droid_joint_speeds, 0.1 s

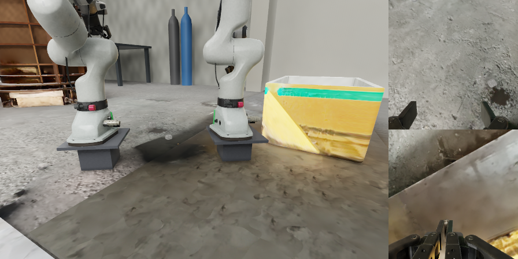R joints -12 -12 -6 -145 0 133 -45, 417 -429 324, 1 3 -100, 46 -89 -2, 7. L joints 4 -64 6 -161 1 126 7, 354 358 529, 50 -1 -86, 0 -100 1, 88. Camera -918 -55 435, 95 -9 -31, -9 -100 0

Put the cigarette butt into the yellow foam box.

[-0.30, -0.13, -0.27, 0.19, -0.14, -0.30, -0.13, 1.00, 0.00, 0.00, 0.00, 0.00, 0.00, 0.00, 0.00, 0.00]
